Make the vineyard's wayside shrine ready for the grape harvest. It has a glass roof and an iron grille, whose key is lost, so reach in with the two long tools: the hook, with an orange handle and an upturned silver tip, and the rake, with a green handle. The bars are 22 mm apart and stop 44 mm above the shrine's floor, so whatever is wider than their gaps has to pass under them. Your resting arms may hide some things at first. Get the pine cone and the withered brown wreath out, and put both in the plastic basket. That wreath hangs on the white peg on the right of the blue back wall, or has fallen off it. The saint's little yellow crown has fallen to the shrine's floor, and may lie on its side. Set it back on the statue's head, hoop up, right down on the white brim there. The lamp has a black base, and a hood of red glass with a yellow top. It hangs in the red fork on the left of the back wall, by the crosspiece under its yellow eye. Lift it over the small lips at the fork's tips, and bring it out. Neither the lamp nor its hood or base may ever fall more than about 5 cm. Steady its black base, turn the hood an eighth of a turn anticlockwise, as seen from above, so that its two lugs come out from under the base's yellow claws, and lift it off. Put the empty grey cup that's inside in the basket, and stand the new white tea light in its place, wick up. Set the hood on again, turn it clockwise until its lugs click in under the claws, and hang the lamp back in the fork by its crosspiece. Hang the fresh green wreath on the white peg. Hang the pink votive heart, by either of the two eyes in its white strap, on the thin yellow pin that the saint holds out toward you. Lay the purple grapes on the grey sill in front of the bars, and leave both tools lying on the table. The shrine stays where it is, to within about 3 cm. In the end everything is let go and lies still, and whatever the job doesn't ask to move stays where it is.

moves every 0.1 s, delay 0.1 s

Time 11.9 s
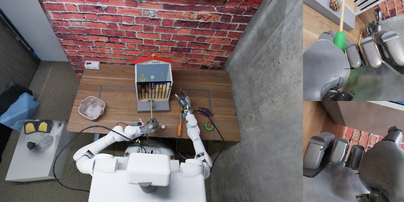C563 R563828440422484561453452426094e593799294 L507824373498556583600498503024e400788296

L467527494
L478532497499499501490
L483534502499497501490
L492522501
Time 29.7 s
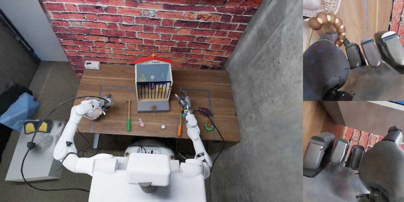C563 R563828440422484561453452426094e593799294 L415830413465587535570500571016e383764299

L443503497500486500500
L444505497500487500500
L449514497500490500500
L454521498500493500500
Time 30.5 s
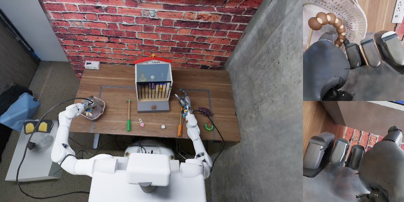C563 R563828440422484561453452426094e593799294 L380842413457586526553501585016e382763296

L498532501
L501531501
L502519501500499499525
L503507501500499499525
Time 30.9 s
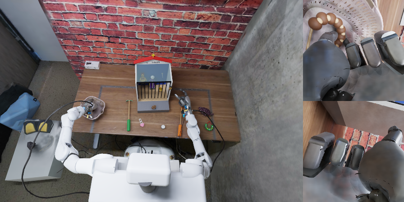C563 R563828440422484561453452426094e593799294 L377856412457587526553501585019e385768298

L501499502501500500514
L501498502
L501499502
hold
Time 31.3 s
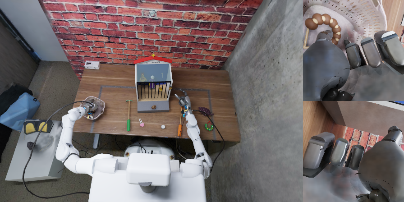C563 R563828440422484561453452426094e593799294 L378857412457587526553501585035e385768298

hold
L502478500
L505456500
L507442502
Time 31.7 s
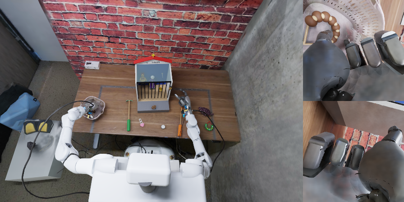C563 R563828440422484561453452426094e593799294 L379852412458587525552501585035e384767297

L510442502500500501500
L528460499498500499500
L542473499497499499500
L553486498496499498505
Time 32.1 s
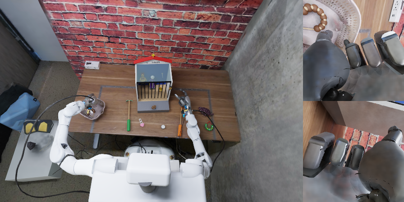C563 R563828440422484561453452426094e593799294 L387833412458588523551502586035e382762295

L558491498496500498505
L558491500496500497505
L559491500496500497500
L558491501497499497505
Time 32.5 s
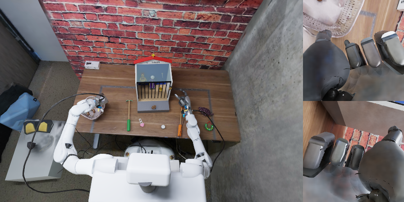C563 R563828440422484561453452426094e593799294 L408830410460591515549507587040e384766297

L560492501497499497500
L560492500496499497500
L561491500496500497500
L561490500497500497500
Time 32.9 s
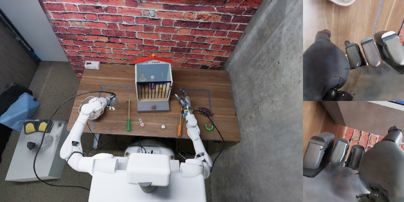C563 R563828440422484561453452426094e593799294 L426828408463592509547510588043e388772302

L561491500497499497500
L562492500496499497506
L563492500496499496506
L562494501499496496500
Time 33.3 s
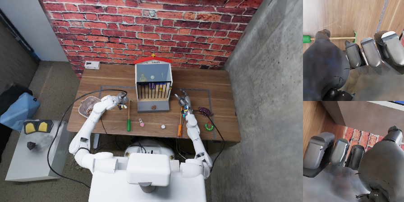C563 R563828440422484561453452426094e593799294 L448825407465594502544514588046e397778311

L562497502500494497500
L560502501501493497500
L557504502502492497500e530515513
L552508501503489497500e530515508
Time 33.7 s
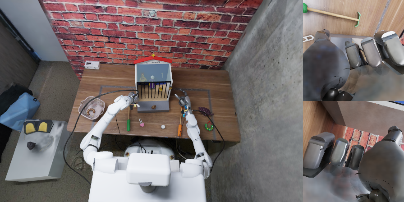C563 R563828440422484561453452426094e593799294 L472825407469595499535513593048e411787318

L549511502504488498500
L550514501505487497500
L550517502506485497500
L549521501506484498500
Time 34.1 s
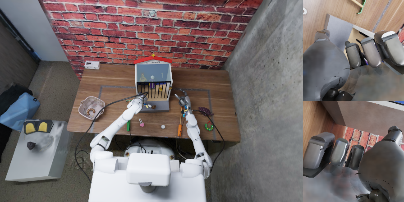C563 R563828440422484561453452426094e593799294 L489828410471596501515503599048e426793319

L549523499505485498500
L549523500505485498500
L548523501505484498500
L533516498502491498500
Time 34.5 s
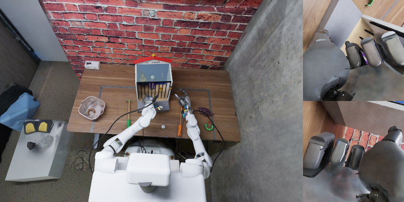C563 R563828440422484561453452426094e593799294 L503834412472596504494494600048e443798317

L516508496
hold
hold
hold
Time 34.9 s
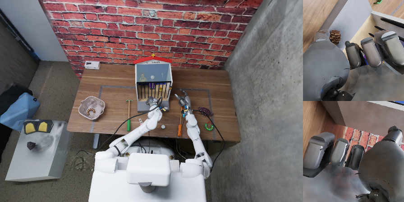C563 R563828440422484561453452426094e593799294 L511838411474596504486492599048e455798316

L505506502498488500500
L510513504497476499500
L514517504497484498500
L510519505498495499500
L500517507
